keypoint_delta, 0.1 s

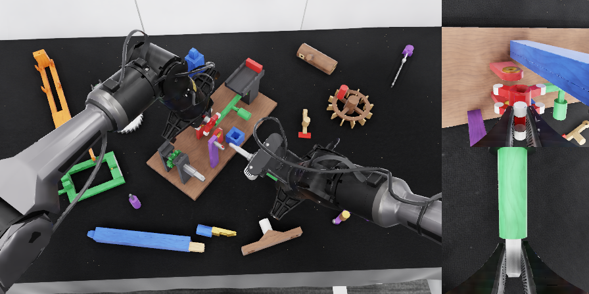R 113 649 266, -6 93 35, 60 -25 76, 11. L -48 586 376, 21 94 27, 57 -34 75, 9. Camera 704, -2 88 47, 100 2 0

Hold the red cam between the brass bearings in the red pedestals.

R500500500506498508494503492 L501509502494503491503497505
